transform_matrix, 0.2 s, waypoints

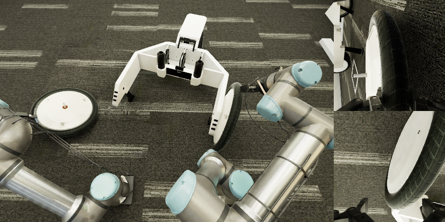R 377 -365 431, 46 3 -89, -3 100 2, 88. L 406 849 112, 43 -74 -52, -26 45 -86, 45. Camera -104 37 1076, 50 -1 -86, -1 -100 1
right matrix: -0.885 -0.028 0.465 0.377 -0.015 0.999 0.032 -0.365 -0.465 0.021 -0.885 0.431; gripper: 0.088
left matrix: -0.867 -0.261 0.425 0.406 -0.499 0.448 -0.742 0.849 0.003 -0.855 -0.518 0.112; gripper: 0.045

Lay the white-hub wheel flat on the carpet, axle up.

left matrix: -0.866 -0.256 0.429 0.404 -0.499 0.437 -0.748 0.854 0.004 -0.862 -0.506 0.090; gripper: 0.006
